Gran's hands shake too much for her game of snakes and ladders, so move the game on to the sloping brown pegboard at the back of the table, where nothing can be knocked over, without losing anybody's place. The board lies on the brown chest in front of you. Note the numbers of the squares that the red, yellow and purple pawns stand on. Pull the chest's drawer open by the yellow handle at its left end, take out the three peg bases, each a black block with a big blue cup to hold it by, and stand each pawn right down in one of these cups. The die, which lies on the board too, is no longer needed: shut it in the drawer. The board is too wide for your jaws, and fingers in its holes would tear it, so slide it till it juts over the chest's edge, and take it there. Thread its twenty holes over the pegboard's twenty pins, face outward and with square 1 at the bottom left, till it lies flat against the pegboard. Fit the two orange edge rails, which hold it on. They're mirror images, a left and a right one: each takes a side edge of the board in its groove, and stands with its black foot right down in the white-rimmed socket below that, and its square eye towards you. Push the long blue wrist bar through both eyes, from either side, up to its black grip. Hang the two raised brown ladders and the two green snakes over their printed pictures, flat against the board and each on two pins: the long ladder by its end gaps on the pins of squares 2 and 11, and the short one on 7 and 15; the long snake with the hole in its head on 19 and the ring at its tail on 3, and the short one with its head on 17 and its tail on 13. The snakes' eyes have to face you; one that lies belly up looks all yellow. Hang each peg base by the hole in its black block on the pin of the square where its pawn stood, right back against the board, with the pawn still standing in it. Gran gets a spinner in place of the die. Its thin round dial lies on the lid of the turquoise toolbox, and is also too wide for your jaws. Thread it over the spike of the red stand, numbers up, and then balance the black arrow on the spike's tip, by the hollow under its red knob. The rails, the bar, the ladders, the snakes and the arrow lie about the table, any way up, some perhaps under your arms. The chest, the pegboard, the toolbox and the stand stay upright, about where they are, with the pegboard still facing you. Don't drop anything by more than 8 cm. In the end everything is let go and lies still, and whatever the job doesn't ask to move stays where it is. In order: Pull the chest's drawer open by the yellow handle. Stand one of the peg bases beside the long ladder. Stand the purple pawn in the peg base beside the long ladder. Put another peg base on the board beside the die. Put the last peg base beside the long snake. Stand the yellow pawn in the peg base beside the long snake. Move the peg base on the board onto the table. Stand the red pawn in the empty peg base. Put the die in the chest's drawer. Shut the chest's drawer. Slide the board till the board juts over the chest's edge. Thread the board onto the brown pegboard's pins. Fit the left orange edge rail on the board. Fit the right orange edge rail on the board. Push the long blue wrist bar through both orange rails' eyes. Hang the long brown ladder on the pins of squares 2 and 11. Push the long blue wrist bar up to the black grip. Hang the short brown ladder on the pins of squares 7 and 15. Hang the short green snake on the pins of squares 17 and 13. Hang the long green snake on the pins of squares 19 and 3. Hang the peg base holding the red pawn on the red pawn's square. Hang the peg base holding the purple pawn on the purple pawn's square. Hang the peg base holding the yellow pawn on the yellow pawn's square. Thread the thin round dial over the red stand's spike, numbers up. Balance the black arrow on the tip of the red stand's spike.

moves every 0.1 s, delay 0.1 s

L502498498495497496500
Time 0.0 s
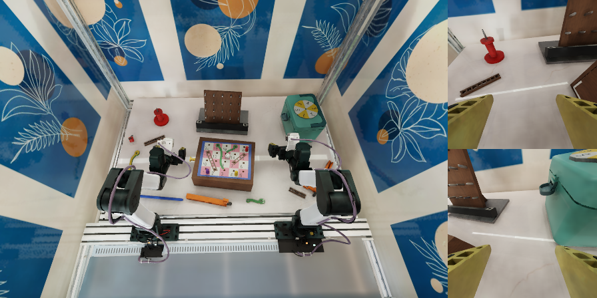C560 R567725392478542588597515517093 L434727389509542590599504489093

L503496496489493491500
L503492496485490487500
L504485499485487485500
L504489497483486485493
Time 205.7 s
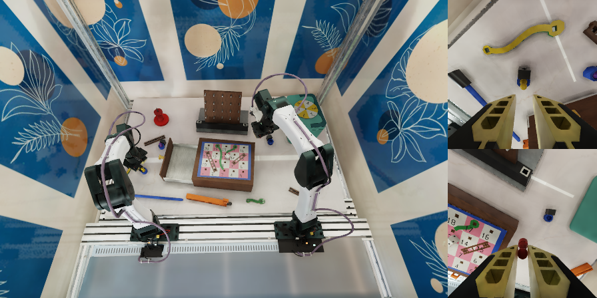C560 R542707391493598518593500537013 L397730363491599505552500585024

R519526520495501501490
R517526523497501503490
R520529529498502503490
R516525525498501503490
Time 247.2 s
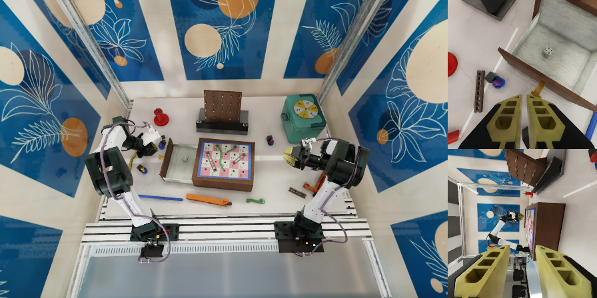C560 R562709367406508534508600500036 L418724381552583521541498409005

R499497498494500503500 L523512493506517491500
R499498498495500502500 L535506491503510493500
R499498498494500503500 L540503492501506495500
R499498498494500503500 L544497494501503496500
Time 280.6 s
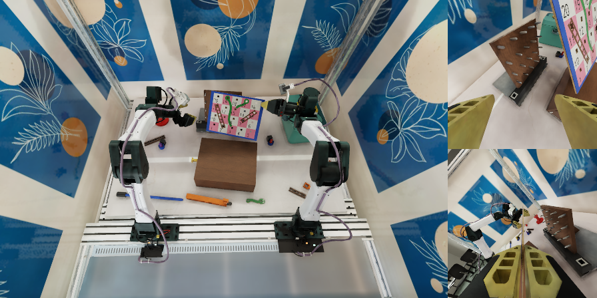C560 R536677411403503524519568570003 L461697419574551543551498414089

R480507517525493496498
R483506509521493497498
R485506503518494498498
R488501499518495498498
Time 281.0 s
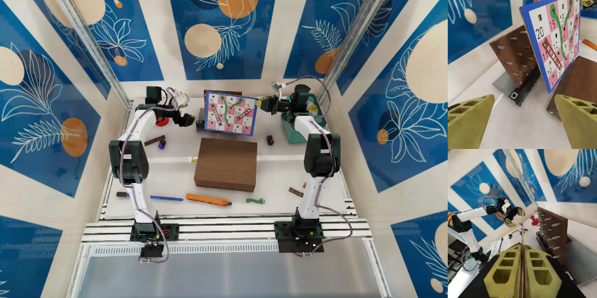C560 R531682417402503520519557580003 L461697419574551543551498414089

R489497497518495499498
R489496497516495499498
R490497497514495499498
R491497497514495499498
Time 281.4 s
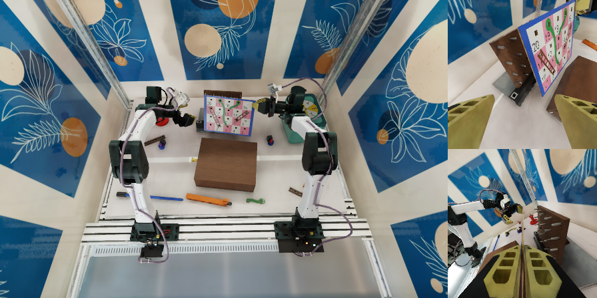C560 R528686418402504518518549585003 L461697419574551543551498414089

R491496497513496500498
R491496497511496500498
R491496497511496500498
R493494497510496500498
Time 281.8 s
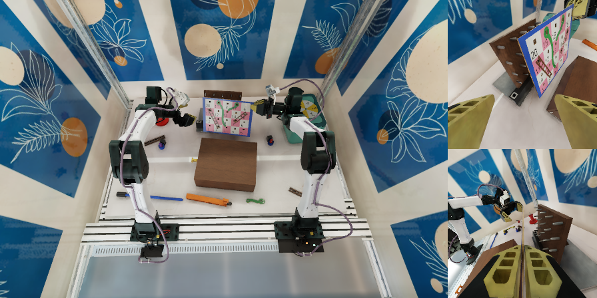C560 R526689418401504517517544588003 L461697419574551543551498414089

R495492498509497501498
R496490498508497501498
R496489498508497501498
R496489497508497501498
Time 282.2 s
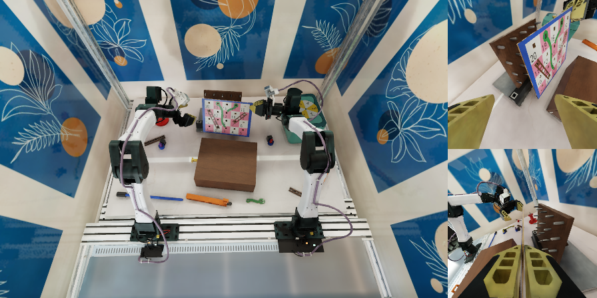C560 R526690418401504516516542589003 L461697419574551543551498414089

R496489497508497501498
R496489497508497501498
R496489497507497501498
R496489497507497501498
R496490497507497501498
R497490497506497501498
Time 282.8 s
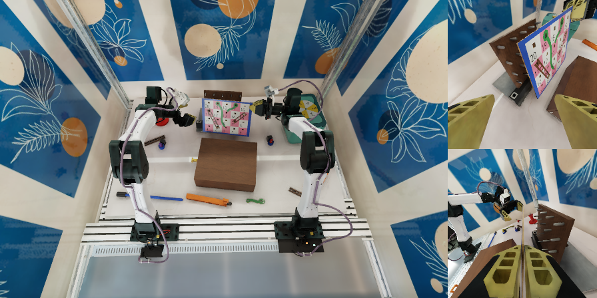C560 R526689418401504516516541590003 L461697419574551543551498414089

R497490497506497501498
R497491497505497501498
R497491497505497501498
R497491497505497501498
R497491497505497501498
R497491497505497501498
R497491497505497501498
R497491497505497501498
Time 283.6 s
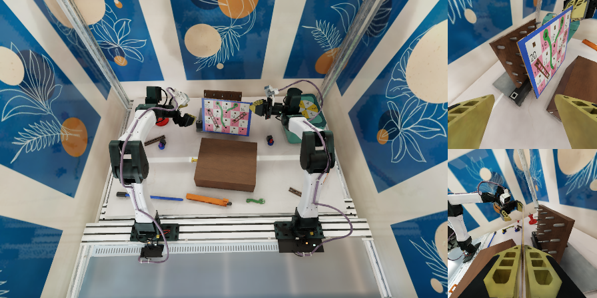C560 R526689418401504516516540590003 L461697419574551543551498414089

R498492497504498501498
R498493498503498500498
R500495499
R500496500
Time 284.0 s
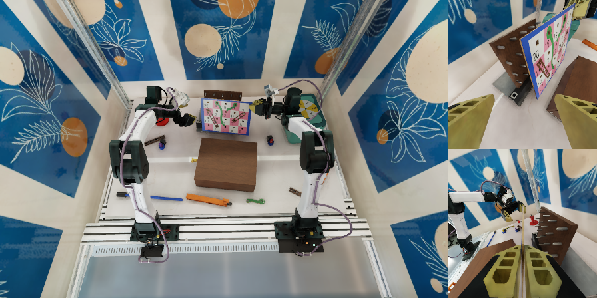C560 R525688417401503514514536592003 L461697419574551543551498414089

hold
hold
hold
R494503506
R489506511
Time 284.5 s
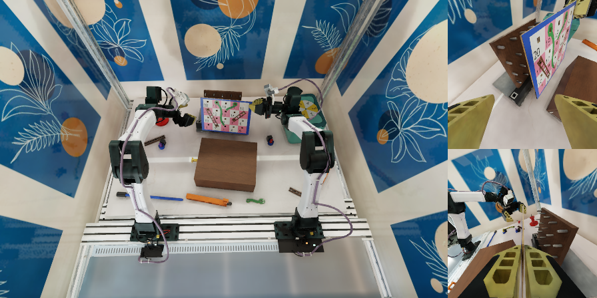C560 R525687418401502513513535593003 L461697419574551543551498414089

R488508512
R490510513498500500498
R494509514497501500498
R496507515498502500498
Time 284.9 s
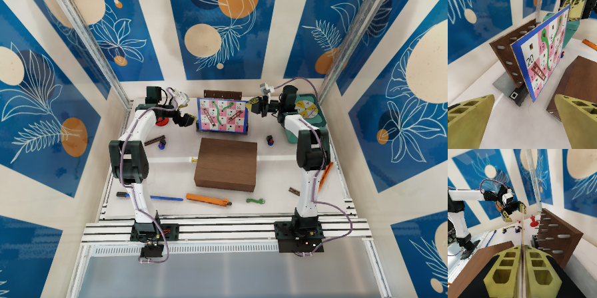C560 R521688420401502511511534593003 L461697419574551543551498414089

R497505512497502500498
R498505511497503500498
R499505511497503500498
R500506512496503500498
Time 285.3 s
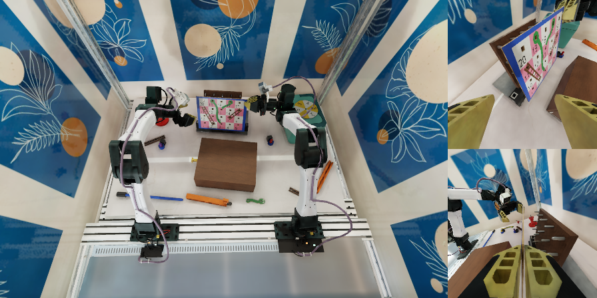C560 R520689423401502510510532594003 L461697419574551543551498414089

R501506513496503500498
R501505510496503500498
R501504507495503500498
R502503505495503500498
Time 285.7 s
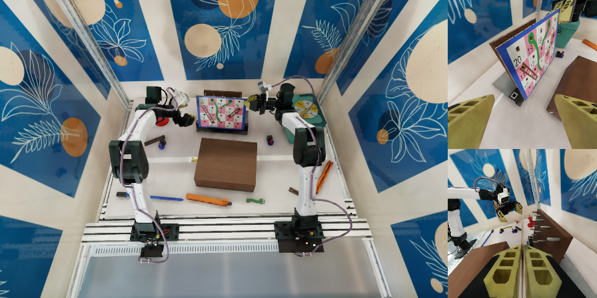C560 R519690426401502510510531594003 L461697419574551543551498414089

R502503505495503500498
R502503505495503500498
R502503505495503500498
R502503505495503500498
R502503505496503500498
R501502504497502500498
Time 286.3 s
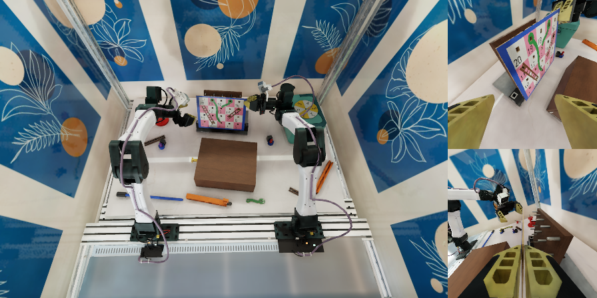C560 R519690426401502510510534594003 L461697419574551543551498414089

R501502503
R501501503
R501501503
R501501503
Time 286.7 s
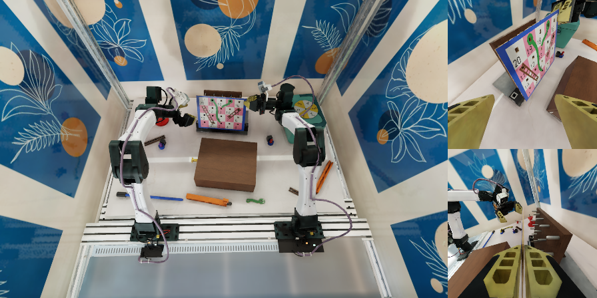C560 R519691426401502510510535593003 L461697419574551543551498414089

R501501503
R501501502
R501501502
R501501502
R501500502
R501501502
R501501502
R501500502
R501500502
R502501505
R502502509
R502502508
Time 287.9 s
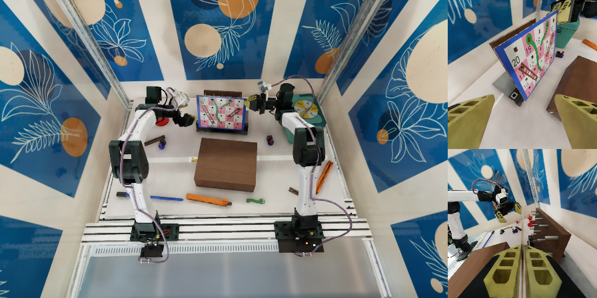C560 R519691427401502511511535593003 L461697419574551543551498414089

R502504508499502500498
R502504507
R503503508
R503502509
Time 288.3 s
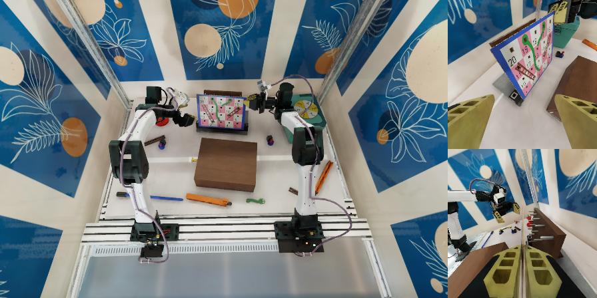C560 R519692428401502511511536593003 L461697419574551543551498414089

R503502508
R503502508
R502502505
R502502504
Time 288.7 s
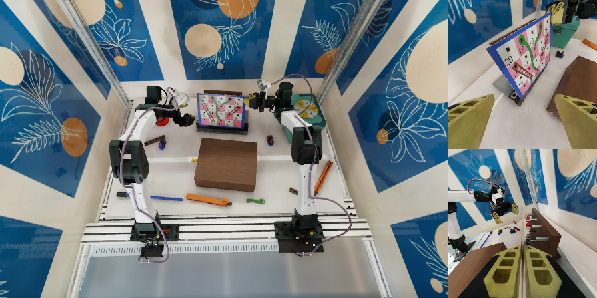C560 R519692430401502511511535593003 L461697419574551543551498414089

R502502502
R502501502
R502501502
R502501502
R503501502
R503501502
R502501502
R501501502
R501501502
R502501502
R502501502
R501501502
R501500501
hold
R502500502
R502500501
R502500502
R502500503
R503500504
R504501504
